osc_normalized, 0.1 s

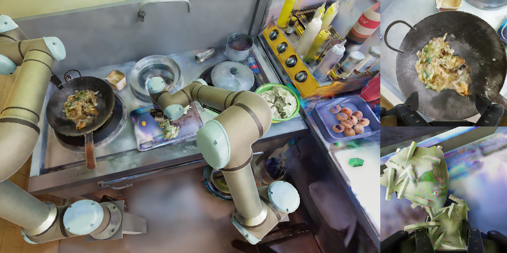R 482 76 37, 1 0 -100, 15 99 0, 47. L 577 549 291, 0 -1 -100, -64 -77 0, 87. Camera -105 -26 1051, 47 -3 -88, -9 -100 -2

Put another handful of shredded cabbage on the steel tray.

[0.000, 0.000, 0.000, 0.000, 0.000, 0.000, -0.38, 0.000, 0.000, 0.000, 0.000, 0.000, 0.000, -1.00]
